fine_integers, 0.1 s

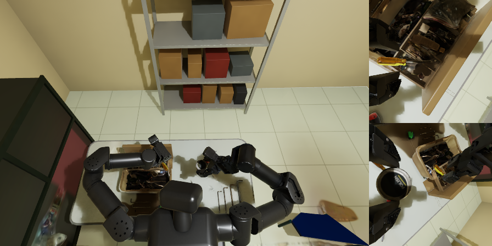R 357 -95 274, 32 56 -77, 87 -50 0, 68. L 423 144 183, 17 11 -98, 58 -82 1, 45. Camera -112 -24 1392, 57 2 -82, 0 -100 -2
35668,-9479,27425,-23081,-13358,-8363,6784,42254,14411,18307,-29266,-9330,-3006,4471

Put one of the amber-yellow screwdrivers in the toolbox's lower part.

35676,-9474,27440,-23073,-13373,-8353,5680,42050,14257,17361,-29257,-9295,-2994,4528
